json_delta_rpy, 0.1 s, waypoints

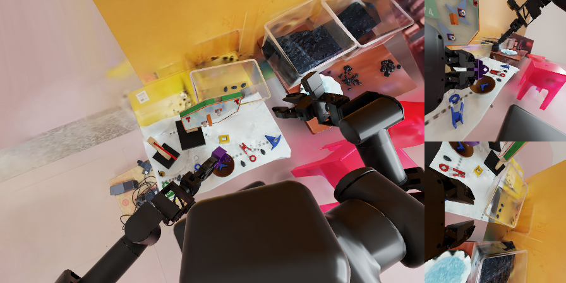R 360 -383 159, 62 17 -77, 26 -96 0, 48. L 272 -39 111, 31 -81 -49, -35 39 -85, 9. Camera 158 26 900, 24 -13 -96, -45 -89 1

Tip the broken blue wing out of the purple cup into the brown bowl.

{"right": {"position": {"x": -0.1, "y": 0.0, "z": -0.1}, "rotation": {"roll": -0.1, "pitch": 0.0, "yaw": -0.1}, "grip": 0.60}, "left": {"position": {"x": 14.6, "y": 7.0, "z": 6.1}, "rotation": {"roll": -6.1, "pitch": 12.4, "yaw": -0.6}, "grip": 0.00}}
